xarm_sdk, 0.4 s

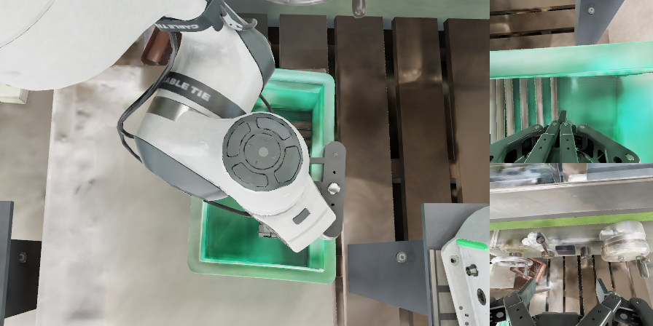R 346 -493 467, 49 2 -87, -4 -100 -4, 89. L 83 -89 54, -1 -14 -99, -100 9 0, 0. Camera 1 -7 809, 18 -5 -98, 0 -100 5
right.set_servo_cartesian([346.0, -493.3, 466.9, -177.1, -29.4, -3.7])
right.set_gripper_position(850)
left.set_servo_cartesian([83.0, -88.5, 54.0, -179.9, -7.8, -95.0])
left.set_gripper_position(0)

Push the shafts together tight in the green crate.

left.set_servo_cartesian([80.8, -94.6, 35.2, -180.0, -8.2, -94.0])
